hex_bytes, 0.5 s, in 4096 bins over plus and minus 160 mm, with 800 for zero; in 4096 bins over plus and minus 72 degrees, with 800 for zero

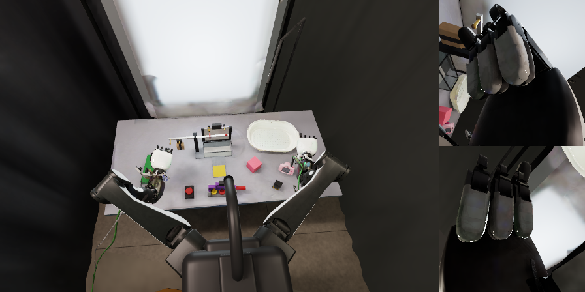R 432 1050 588, -21 81 54, -31 47 -82, 94, tips 29 130 73, 31 13 84, 25 72 2, 41 69 -11, 56 66 -23. L -282 1040 518, 18 86 47, 25 -50 83, 58, tips 27 -115 75, 31 -35 84, 11 -76 7, 25 -76 -5, 40 -76 -18. Camera 1219, 1 87 50, 100 -1 0

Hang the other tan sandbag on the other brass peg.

8008008008008008000008008008008008008008008008008008008008008008009C060871A78168640B688800800800800800800800800800800800800800800800
